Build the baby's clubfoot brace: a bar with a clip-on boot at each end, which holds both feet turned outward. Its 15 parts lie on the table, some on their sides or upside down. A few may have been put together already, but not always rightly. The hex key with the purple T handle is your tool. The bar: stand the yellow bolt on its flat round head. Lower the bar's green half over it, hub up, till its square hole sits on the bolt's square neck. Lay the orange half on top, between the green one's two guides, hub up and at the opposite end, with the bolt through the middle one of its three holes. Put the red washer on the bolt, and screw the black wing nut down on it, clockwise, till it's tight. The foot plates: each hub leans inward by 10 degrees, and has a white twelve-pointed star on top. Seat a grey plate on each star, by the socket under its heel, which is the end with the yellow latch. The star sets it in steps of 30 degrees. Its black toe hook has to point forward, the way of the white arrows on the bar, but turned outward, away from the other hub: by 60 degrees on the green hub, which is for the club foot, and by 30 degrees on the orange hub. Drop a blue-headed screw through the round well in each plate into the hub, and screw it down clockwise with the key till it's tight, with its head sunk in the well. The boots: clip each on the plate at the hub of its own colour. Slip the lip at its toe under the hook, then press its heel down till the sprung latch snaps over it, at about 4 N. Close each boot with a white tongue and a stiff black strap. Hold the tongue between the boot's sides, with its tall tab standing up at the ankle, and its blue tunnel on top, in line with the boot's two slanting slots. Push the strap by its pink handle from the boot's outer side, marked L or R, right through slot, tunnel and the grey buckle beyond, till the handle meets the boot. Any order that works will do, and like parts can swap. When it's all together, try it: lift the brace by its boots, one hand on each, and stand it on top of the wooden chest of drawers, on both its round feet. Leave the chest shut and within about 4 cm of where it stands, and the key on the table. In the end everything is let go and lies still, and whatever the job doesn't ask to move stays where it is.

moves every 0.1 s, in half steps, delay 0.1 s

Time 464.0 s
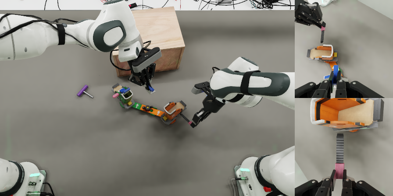C567 R554733310460581458567558547017e625593267 L505703341536582455426496433010e386614306

L615512472477502463491
L597508477479500471491
L599514475479500471491
L597518477479500471491
L593518479481500471491
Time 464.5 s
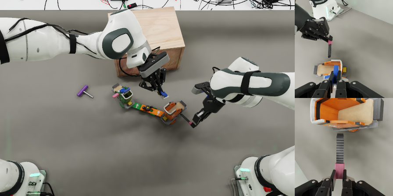C567 R554733310460581458567558547017e625593267 L519707337546573450424504435010e389620312

L581524483481498475491
L569528486483498479491
L558526490483496483491
L548518492484496487491
L542516493484496489491
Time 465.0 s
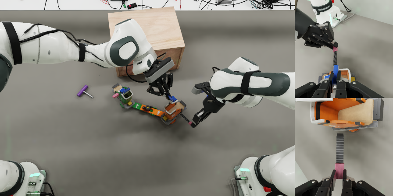C567 R554733310460581458567558547017e625593267 L526712335552568448424509436010e391626316

L538514493486498492491
L534516493486498492491
L534518495486498494491
L532522495486496494491
L532524497488496494491
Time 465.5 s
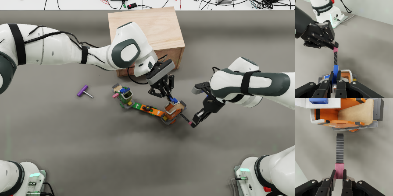C567 R554733310460581458567558547017e625593267 L528715334553567447424509436010e392629318

L530520497488496494491
L528516497488498496491
L526512497488498496491
L526508497490498496491
L526508497490498496491
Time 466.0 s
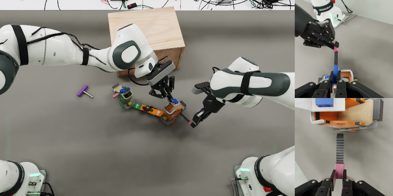C567 R554733310460581458567558547017e625593267 L528716334553566447424510435010e393631318

L524508497490498496491
L522508497490498496491
L516506499492498498491
L508502498494498498491
hold
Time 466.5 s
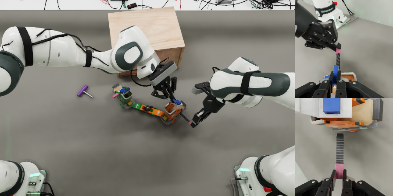C567 R554733310460581458567558547017e625593267 L532718334555563445425508434010e395633319

L496494500
L494494500
L494494498
L494496496
L494496496
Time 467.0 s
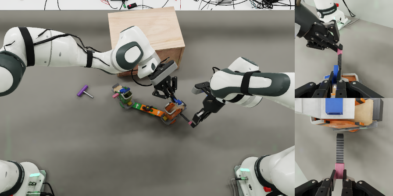C567 R554733310460581458567558547017e625593267 L532718334556562445426508434010e395634320

L494496498
L494496498
L494496498
L494496498
L494498498
L494500498
L494502498
L494502498
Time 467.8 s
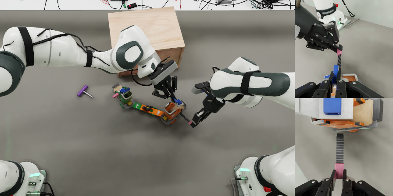C567 R554733310460581458567558547017e625593267 L532717334556562445425508434010e395633319

L496502498
hold
hold
hold
hold
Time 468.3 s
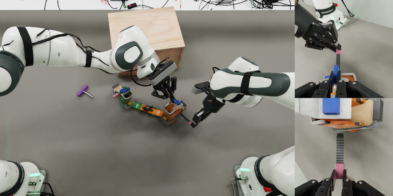C567 R554733310460581458567558547017e625593267 L531717334555562445425508434010e394633319

hold
R498502502 L500502502
R498502504502502498490 L496506502500502500491
R496502506 L494510502
R496502506 L494512502
R496502506 L494518500
R496502506 L496520500
R496504506 L498524498
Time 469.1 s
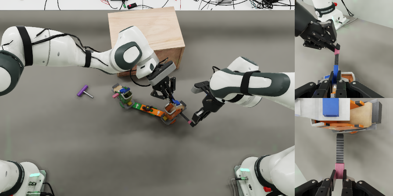C567 R554733311459582459568557546017e625593267 L530718333555562444425507434010e394633320

R496504506 L500526500
R496506508502500498490 L500528500
R496508508 L502530500
R494508508 L504532502
R494508506 L504532502
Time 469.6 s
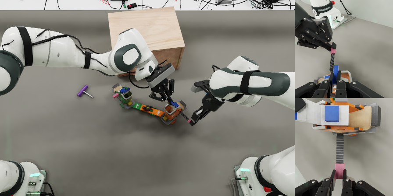C567 R553732313459582460568556547017e625593267 L529721332554563444424507435010e393633320

R496508506 L506532502
R496510504 L506530502
R498510502 L508526502
R498512502 L508524504
R498512502 L510520504
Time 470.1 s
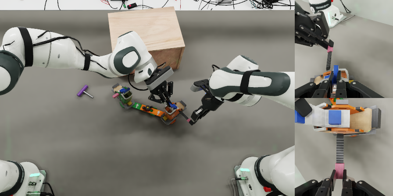C567 R553732313459582461568556547017e625593267 L528723331554563444424506435010e393633320

R498512502 L512518506
R498510500 L512516506
R498506500 L512516508
L512516508
L512514506
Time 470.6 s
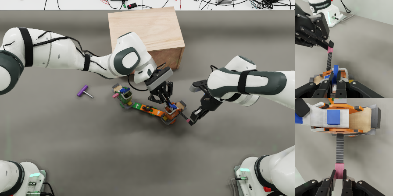C567 R552734313460582460568556547017e624594269 L528724331554563444425507435010e393634320

L510510504
L510504504
L508498504
L508494502
L506494500
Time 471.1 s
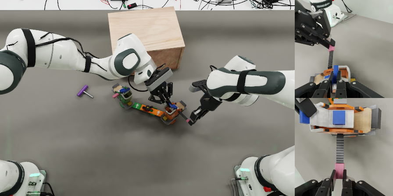C567 R552734313460582460568556547017e624594269 L529726332555562444425508434010e393636321

L504498498
L500500496
L498502496
L496504498
L496504500
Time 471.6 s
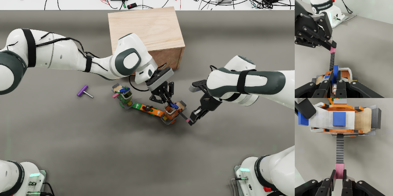C567 R552734313460582460568556547017e624594269 L530725332556562444425509434010e394636321

L496504500
L496504500
L496504500
L496502500
hold
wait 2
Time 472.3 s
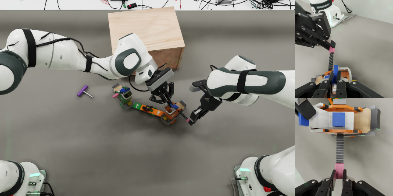C567 R552734313460583460568556547017e624594269 L529726331555562444425508435010e394636321

hold
hold
R502500496
R502502496
hold
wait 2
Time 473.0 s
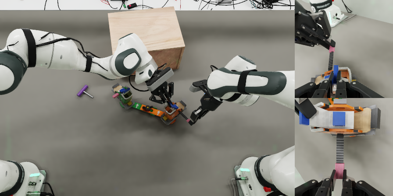C567 R552734313460583460568556547017e624594269 L529726332555562444425508435010e394636321

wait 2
R498500502 L500500500502502500491
R498500502502500500490 L500502502
R496502504
R496502504
R494502506
R494502508
R494504510
R492504512
R490504514
R490504514
R487504516
R487504516
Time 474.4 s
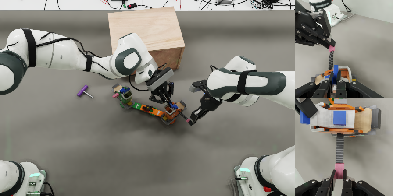C567 R552733313460583460568556547017e624594268 L529726332554563444424508435010e394636321

R485506517
R485508517
R487508516
R488510514
R490510514
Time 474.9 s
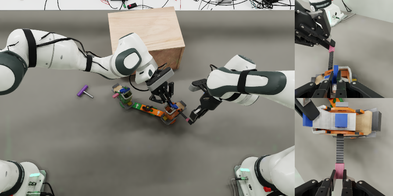C567 R551733314460583461568556548017e624594269 L529726332554563444424508435010e394636321

R490510512
R490510512
R490510512
R492510510
R494510506
R496506504
hold
